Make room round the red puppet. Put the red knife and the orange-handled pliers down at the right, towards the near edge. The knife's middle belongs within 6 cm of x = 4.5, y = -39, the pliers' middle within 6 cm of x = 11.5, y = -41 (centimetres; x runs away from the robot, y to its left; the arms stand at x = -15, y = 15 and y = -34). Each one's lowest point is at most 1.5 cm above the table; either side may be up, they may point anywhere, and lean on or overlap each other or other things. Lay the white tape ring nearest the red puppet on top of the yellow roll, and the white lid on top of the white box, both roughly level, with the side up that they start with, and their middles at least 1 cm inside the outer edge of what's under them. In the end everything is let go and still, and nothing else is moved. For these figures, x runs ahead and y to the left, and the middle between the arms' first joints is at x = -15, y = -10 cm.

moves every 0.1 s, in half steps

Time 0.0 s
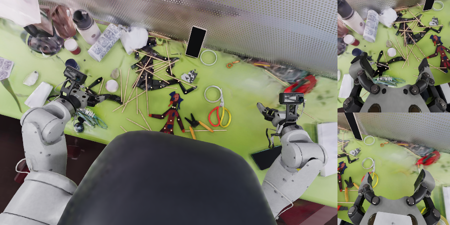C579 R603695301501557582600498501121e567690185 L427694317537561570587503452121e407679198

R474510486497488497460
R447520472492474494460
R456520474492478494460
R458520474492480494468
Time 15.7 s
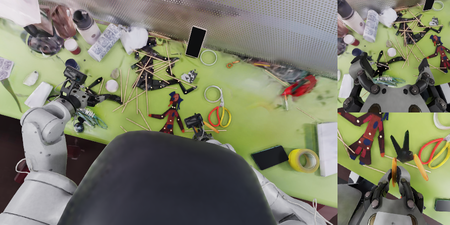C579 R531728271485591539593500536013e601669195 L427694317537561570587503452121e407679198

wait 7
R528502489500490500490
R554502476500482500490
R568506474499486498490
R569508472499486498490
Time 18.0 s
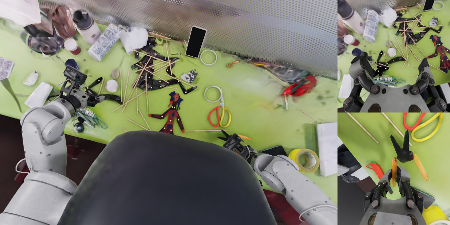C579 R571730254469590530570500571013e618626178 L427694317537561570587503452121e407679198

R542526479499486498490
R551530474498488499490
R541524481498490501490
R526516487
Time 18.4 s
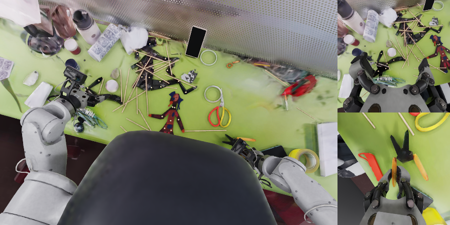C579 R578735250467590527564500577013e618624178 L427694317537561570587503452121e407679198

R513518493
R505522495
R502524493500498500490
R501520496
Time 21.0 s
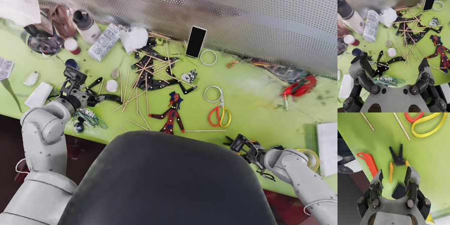C579 R579732254467591523558501581063e618628179 L427694317537561570587503452121e407679198

R472480575503490503540
R473492579504490501536
R469496580505490503521
R467496581503490503507
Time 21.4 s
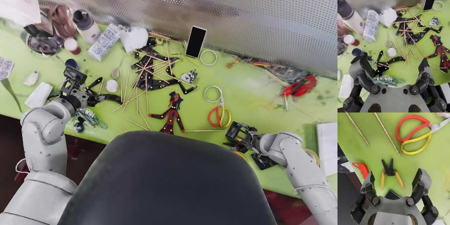C579 R574730269465591520551501586109e616644186 L427694317537561570587503452121e407679198

R470498582502490501500
R467498581503490503500
R469498578503490503500
R469498578502490501500
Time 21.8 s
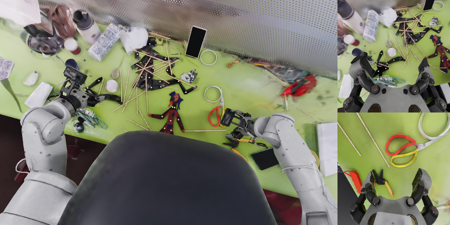C579 R569731284463591518545500589110e611656197 L427694317537561570587503452121e407679198

R468498576502490501500
R468498576502490501500
R471500578501488502500
R470500576501488502500
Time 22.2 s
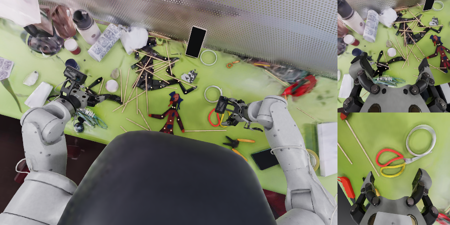C579 R564732297461591515537501593110e604662211 L427694317537561570587503452121e407679198

R470498576502490501500e470498582
R470498574502490499500e472488582
R477498570501490498500
R481496548500492500500
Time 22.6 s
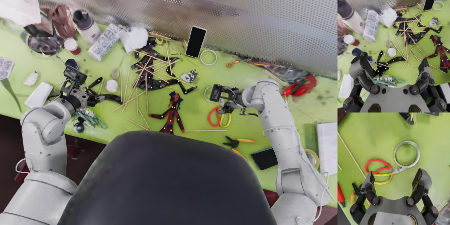C579 R559732310460591513531500595110e599661225 L427694317537561570587503452121e407679198

R481496538501494502500
R487498536
R489498536500494500500
R489498530500494500500e493462543
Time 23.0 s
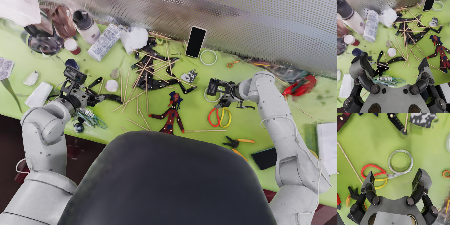C579 R556732316458590512528501596110e596656233 L427694317537561570587503452121e407679198

R498498525
R495496520501498498500
R492498517
R492498517500496500500e492474527
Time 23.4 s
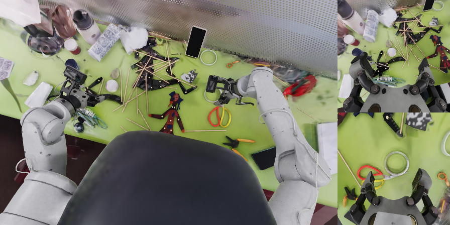C579 R555733320459590511527500596110e595653238 L427694317537561570587503452121e407679198

R494498516e491470529
R499496519
R497496513
R495498505
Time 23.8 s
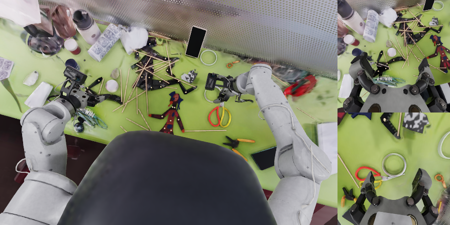C579 R555732322459591511526500597110e593650242 L427694317537561570587503452121e407679198

hold
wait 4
R490524501
R478550502
R472558497
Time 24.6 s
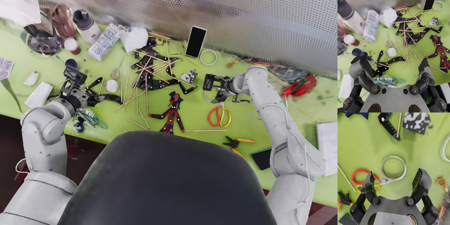C579 R552738323459591511526500597110e590651243 L427694317537561570587503452121e407679198

R475550498
R484534500e478496518
R487524499e486490518
R500512500
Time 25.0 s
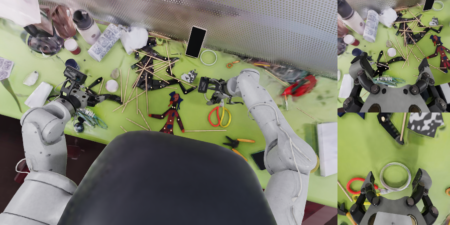C579 R549744323459591511526500597110e586652246 L427694317537561570587503452121e407679198

R501504502
R499502502500498500481
R499502502500498500481
R501500502500500500480e500484508
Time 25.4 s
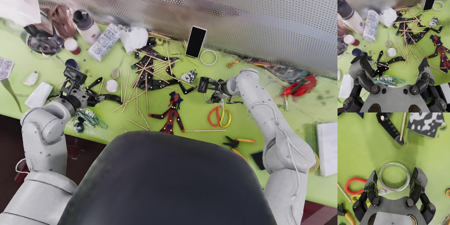C579 R549745323459590510525501597093e585652246 L427694317537561570587503452121e407679198

R500500500500500500490e503482510
R504500501501500498480
R500500500502500499481
R499480498500500500481
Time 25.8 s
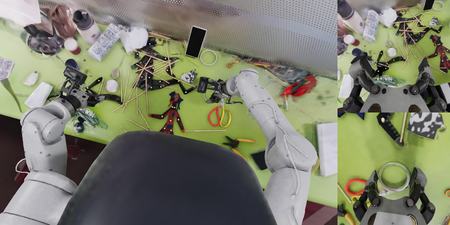C579 R548744323459591510525500597091e587649247 L427694317537561570587503452121e407679198

R504462499
R519422493e552448485
R532396481e571432471
R534430487
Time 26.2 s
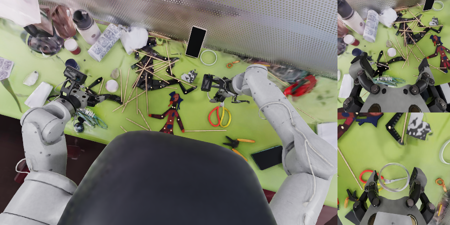C579 R551730321459590510525500597091e594642244 L427694317537561570587503452121e407679198

R518476497
R503500497
hold
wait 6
R525500483500508500490
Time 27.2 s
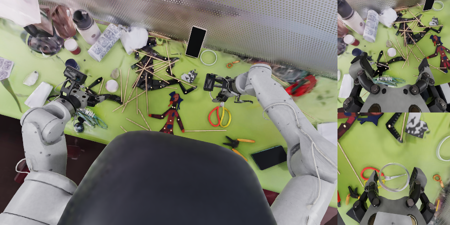C579 R553728320459590511526500597091e598640242 L427694317537561570587503452121e407679198

R549498465500518500490
R558498460500520500490
R558496460500518500490
R557494458500520500490
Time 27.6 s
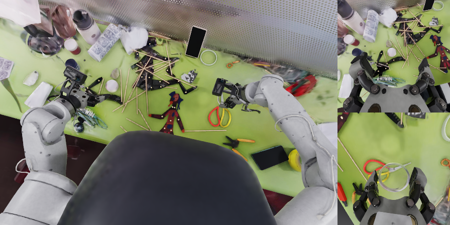C579 R563728313461590517539500592091e606638233 L427694317537561570587503452121e407679198

R565496454500522500490
R542498471498512501490
R542498471498514501490
R546496463500518500490
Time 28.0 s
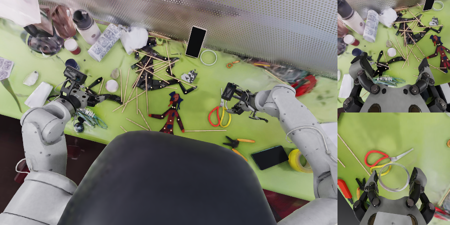C579 R572727306463590521549500587091e612636223 L427694317537561570587503452121e407679198

R565496454499522498490
R541498469500514500490
R540498469500514500490
R548498463500518500484
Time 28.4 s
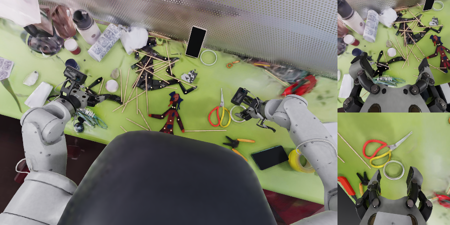C579 R580726301465590525558500582075e615635215 L427694317537561570587503452121e407679198

R562498453498522501500
R541500469498514501500
R540500469500514500500
R548498463500518500500
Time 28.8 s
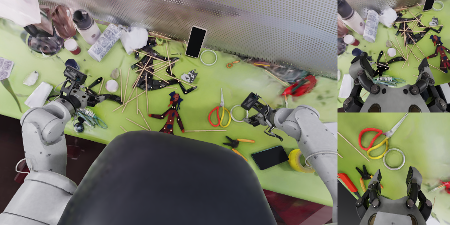C579 R591726293469591529568500573072e618632205 L427694317537561570587503452121e407679198

R564498452500522500500
R540498471500514500500
R538500470500514500500
R546498463500516500500
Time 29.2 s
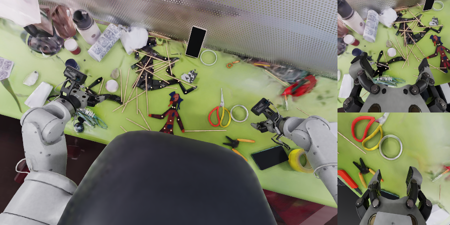C579 R598725287472590532575500566072e619631197 L427694317537561570587503452121e407679198

R564498452498522501500
R540498469500514500500
R538498470500514500500
R546498463500518500500
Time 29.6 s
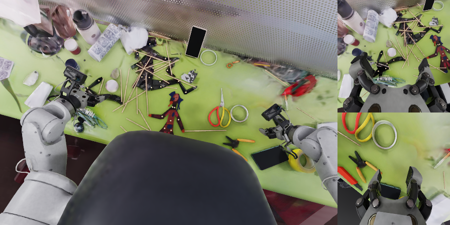C579 R609724280477591535583500556072e620628188 L427694317537561570587503452121e407679198

R565498454500522500500
R540500469500514500500
R540498469500514500500
R548498463500518500500
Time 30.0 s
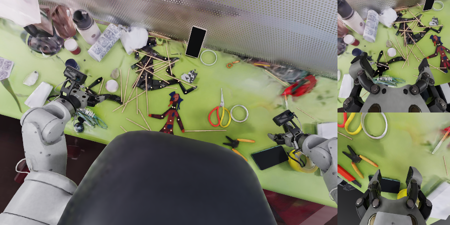C579 R618724273481590538589500546072e619627182 L427694317537561570587503452121e407679198

R564498452498522501500
R541500469498514501500
R540498471500514500500
R549498465500518500500
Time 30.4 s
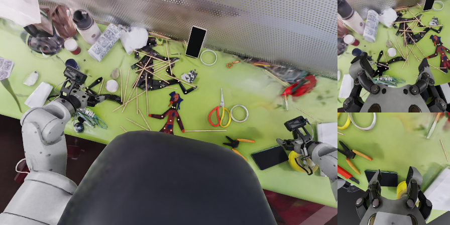C579 R626723268484590539593500537072e618625177 L427694317537561570587503452121e407679198

R564498452499524498500
R541498469499514498500
R540498469500514500500
R549498465500518500500
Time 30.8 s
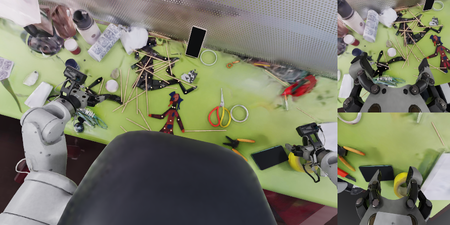C579 R637722260490591541597500523072e617623172 L427694317537561570587503452121e407679198

R566500452500522500500
R541500469500514500500e498484492
R538506470498514501500e499486498
R537512468498514501500
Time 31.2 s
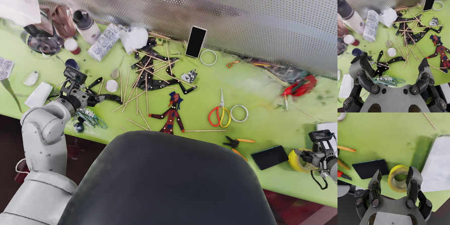C579 R646723253494590542599500512072e616621170 L427694317537561570587503452121e407679198

R542512464498514499500
R536508472499512498500
R524506481500508500500
R515512488
